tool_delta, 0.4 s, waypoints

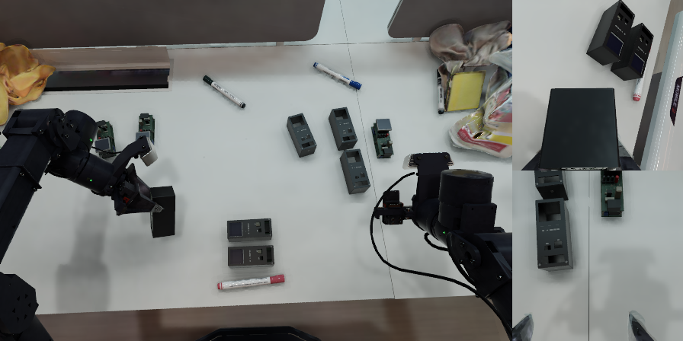R 292 615 195, -1 82 58, 100 -1 4, 61. L -198 631 190, 69 70 -20, 37 -58 -73, 39. Camera 756, 1 93 38, 100 -1 0

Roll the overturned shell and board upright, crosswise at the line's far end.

R500500500500500500501 L461490468504517577461
